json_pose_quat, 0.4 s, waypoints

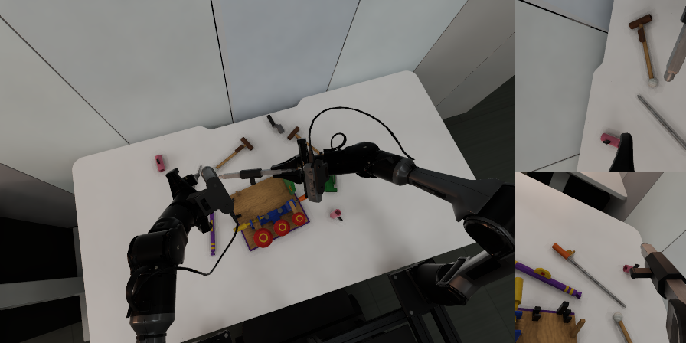R 379 3 264, 31 89 -33, 84 -10 53, 12. L 388 187 312, 57 -29 -77, -82 -19 -54, 44. Camera 197 119 916, 29 -10 -95, -33 -94 0
{"right": {"position": [0.379, 0.003, 0.264], "rotation": [0.182, -0.498, -0.644, -0.551], "gripper": 0.012}, "left": {"position": [0.388, 0.187, 0.312], "rotation": [0.090, -0.697, 0.631, -0.329], "gripper": 0.044}}

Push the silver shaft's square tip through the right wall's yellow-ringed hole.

{"right": {"position": [0.380, 0.017, 0.267], "rotation": [0.110, -0.358, -0.721, -0.582], "gripper": 0.000}, "left": {"position": [0.365, 0.145, 0.311], "rotation": [-0.060, -0.650, 0.695, -0.302]}}
